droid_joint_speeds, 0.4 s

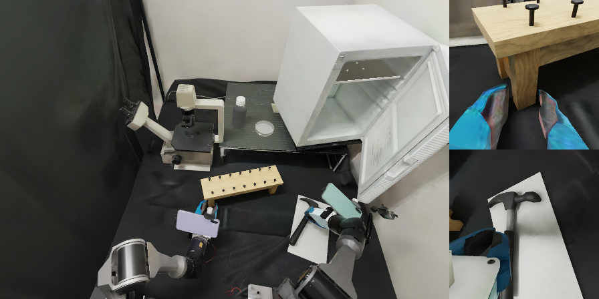R joints -43 77 -45 33 45 114, 293 -405 63, 50 -1 -87, -61 -72 -34, 0. L joints -66 108 -32 -70 -60 160, 351 5 22, 90 -19 -39, -21 -98 -1, 27. Camera -59 -35 925, 63 -2 -78, 1 -100 3

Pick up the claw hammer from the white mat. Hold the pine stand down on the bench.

[-0.15, 0.04, 0.15, 0.25, 0.01, -0.27, 1.00, 0.00, 0.00, 0.00, 0.00, 0.00, 0.00, 1.00]
